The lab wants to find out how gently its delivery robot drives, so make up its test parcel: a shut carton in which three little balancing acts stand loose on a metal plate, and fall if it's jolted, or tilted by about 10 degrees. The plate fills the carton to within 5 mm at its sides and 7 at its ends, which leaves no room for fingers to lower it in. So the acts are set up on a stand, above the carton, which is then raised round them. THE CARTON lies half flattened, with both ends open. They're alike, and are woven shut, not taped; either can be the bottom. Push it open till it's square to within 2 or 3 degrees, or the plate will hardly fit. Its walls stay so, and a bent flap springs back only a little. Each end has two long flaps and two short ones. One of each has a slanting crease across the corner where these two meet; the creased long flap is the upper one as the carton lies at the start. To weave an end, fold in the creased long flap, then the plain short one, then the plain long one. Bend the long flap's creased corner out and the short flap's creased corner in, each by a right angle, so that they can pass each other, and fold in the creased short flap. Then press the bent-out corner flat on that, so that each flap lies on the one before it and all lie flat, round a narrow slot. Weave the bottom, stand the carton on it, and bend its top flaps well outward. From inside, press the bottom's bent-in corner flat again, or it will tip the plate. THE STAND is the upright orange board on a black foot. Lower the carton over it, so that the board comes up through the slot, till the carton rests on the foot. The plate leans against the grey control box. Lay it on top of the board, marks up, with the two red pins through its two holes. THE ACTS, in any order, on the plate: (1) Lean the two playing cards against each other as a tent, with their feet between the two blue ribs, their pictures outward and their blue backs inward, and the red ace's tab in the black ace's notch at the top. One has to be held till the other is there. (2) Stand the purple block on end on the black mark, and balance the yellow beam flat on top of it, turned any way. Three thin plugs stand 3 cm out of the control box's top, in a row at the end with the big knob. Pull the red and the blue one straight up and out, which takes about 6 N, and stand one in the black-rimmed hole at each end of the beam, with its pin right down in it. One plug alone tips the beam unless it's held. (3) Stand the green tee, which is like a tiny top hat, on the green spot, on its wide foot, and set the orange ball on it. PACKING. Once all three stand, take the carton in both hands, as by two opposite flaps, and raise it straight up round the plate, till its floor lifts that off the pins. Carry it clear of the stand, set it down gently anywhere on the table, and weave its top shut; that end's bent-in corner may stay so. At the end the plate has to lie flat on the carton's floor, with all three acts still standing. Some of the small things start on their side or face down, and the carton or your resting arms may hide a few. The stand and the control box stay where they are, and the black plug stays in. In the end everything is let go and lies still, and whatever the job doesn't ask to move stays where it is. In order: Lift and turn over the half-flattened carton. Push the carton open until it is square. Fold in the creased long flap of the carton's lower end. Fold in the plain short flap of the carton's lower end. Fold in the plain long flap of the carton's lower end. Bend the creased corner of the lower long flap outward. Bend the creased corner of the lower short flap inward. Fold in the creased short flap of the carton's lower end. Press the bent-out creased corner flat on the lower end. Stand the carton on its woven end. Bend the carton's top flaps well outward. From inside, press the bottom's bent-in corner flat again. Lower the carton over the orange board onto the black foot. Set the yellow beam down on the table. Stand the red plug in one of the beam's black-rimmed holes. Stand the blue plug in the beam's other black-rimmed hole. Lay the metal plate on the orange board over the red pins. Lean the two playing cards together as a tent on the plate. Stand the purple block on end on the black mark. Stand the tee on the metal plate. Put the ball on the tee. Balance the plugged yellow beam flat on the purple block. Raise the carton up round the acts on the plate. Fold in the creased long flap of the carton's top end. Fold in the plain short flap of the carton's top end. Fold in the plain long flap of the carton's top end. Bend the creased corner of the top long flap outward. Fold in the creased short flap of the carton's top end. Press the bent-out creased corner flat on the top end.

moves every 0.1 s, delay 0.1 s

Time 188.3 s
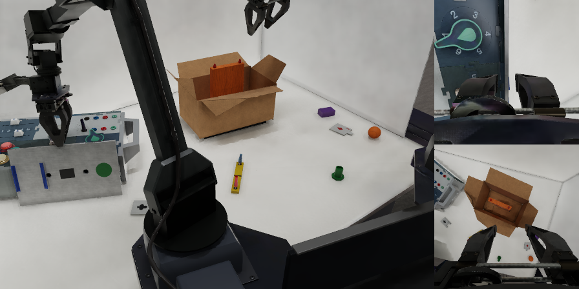C534 R527576493473594520567503575066 L418612420504597474515474405024

L504513494
L504512494
L503509495
L503507495
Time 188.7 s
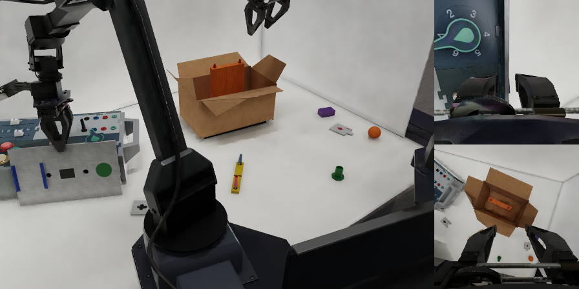C534 R527576493473594520567503575066 L418614419504597474515474405024

L503505495
L504505495
L503504496
L504505496
L503503497
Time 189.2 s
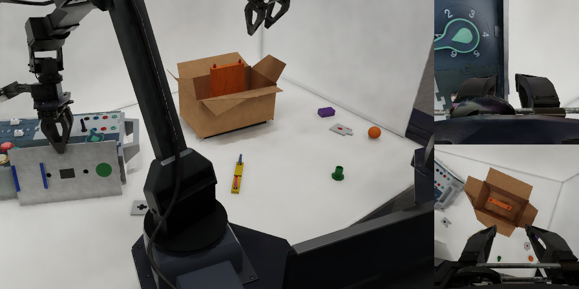C534 R527576493473594520567503575066 L418615419505596474515473405024

L502502498
hold
hold
L500501499500500499476
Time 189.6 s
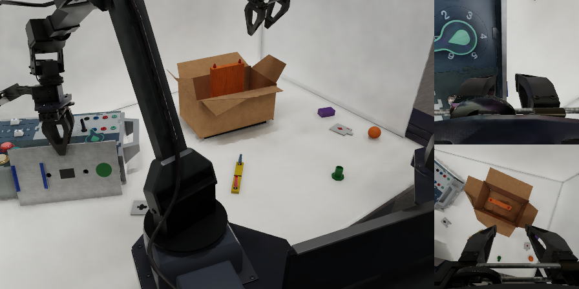C534 R527576493473594520567503575066 L419616418505596473515473405024

L500500500500500499476
L500500500500500499489
L499500500501500500495
L499500500501500500495
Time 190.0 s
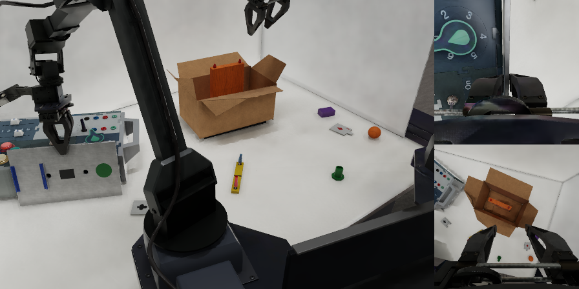C534 R527576493473594520567503575066 L419616418506596473516473405006

L500500500500500499495
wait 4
L500492498
L500485496
L501473490
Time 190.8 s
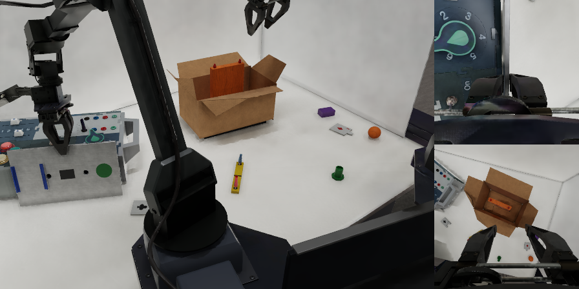C534 R527576493473594520567503575066 L419616417508596472515471405006

L501463487
L509457485501504506495
L518459483500508509495
L528470487498514512495
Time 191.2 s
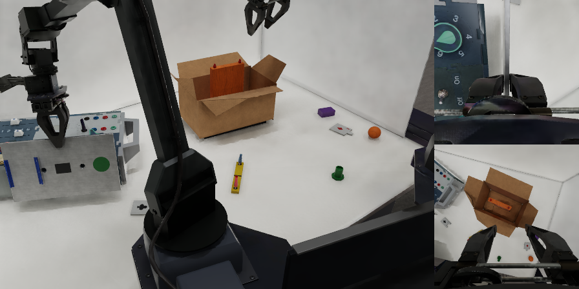C534 R527576493473594520567503575066 L420607412506596472515471405006

L534480495497519514495
L537487499497520515495
L535489501497520516495
L532490501497520516495
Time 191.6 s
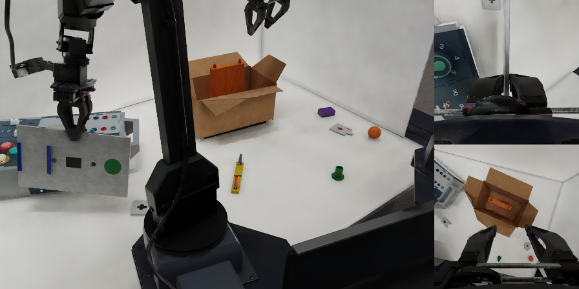C534 R527576493473594520567503575066 L433601409487594468500468405006

L531491502497520516495
L531491505497520515495
L530491507497520515495
L529491509496520515495
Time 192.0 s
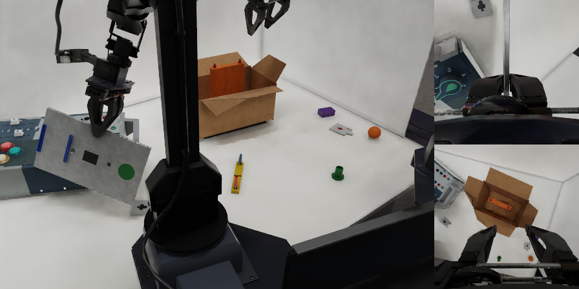C534 R527576493473594520567503575066 L445600410465588469485462409006

L528491509496520516495
L528491510496521516495
L528491511497521516495
L527491513497520516495
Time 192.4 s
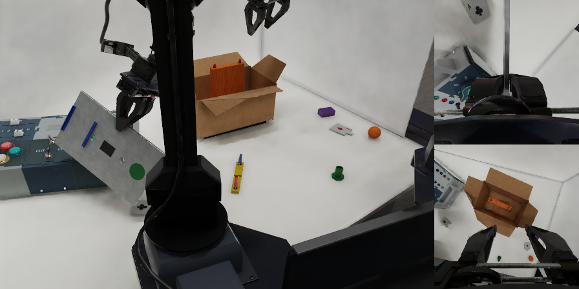C534 R527576493473594520567503575066 L456598412445580475471454416006

L527491514497520516495
L526492515496520516495
L526494516495520516495
L526493517496520516495
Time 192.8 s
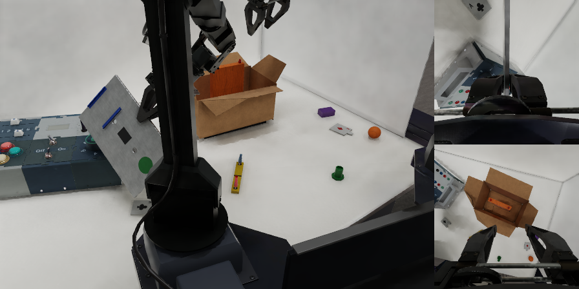C534 R527576493473594520567503575066 L466596417428568486462445426006

L526493518496520516495
L526493520496520516495
L526493522497520516495
L527491525497521516495
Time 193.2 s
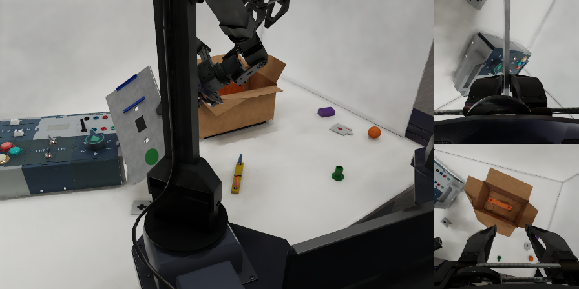C534 R527576493473594520567503575066 L475596421417555500456433440006

L528489528498521515495
L528489529498521515495
L528489529498520515495
L528489530498521515495
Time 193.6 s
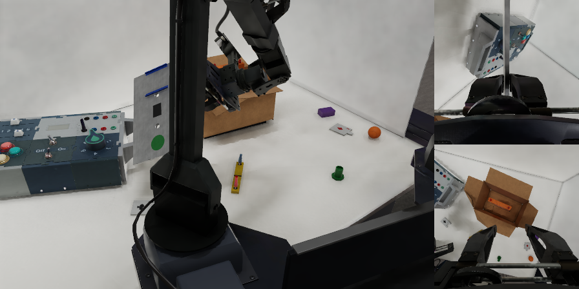C534 R527576493473594520567503575066 L483595429411542517456423454006

L528489532499521515495
L528489533499521515495
L529488533499521515495
L528488534499521515495
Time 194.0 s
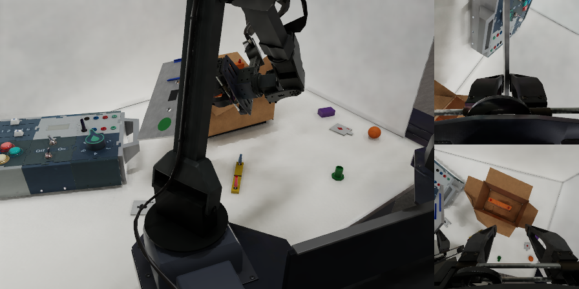C534 R527576493473594520567503575066 L491594438411528535460414469006

L529488535499521514495
L529488537499521514495
L529487538499521514495
L529487539499521514495
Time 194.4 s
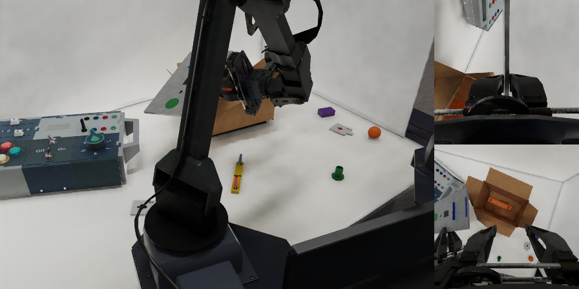C534 R527576493473594520567503575066 L498593450418516555471406484006

L528488540499521513495
L526487541500521513495
L524486542500520513495
L517487529501514508495
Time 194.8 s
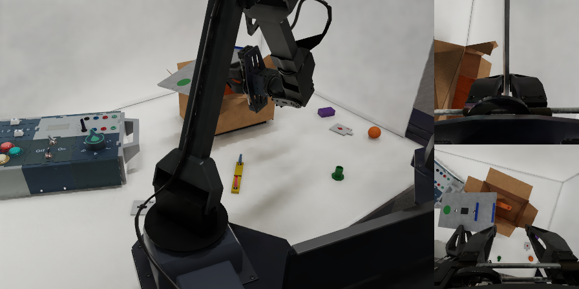C534 R527576493473594520567503575066 L505593461430508571482402494006

L517487530501514508495
L518487534500515509495
L517487530501513508495
L516488527502512507495
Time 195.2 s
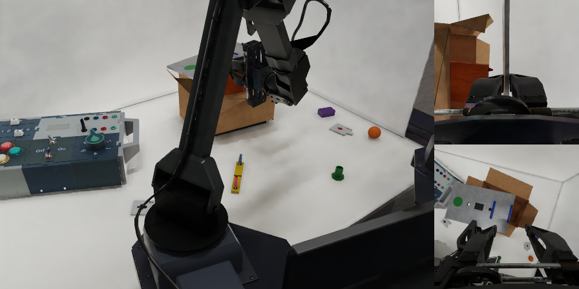C534 R527576493473594520567503575066 L508592471441505581492400500006

L515489525502511506495
L515489523502510505495
L513490520502509504495
L511488514503507502495
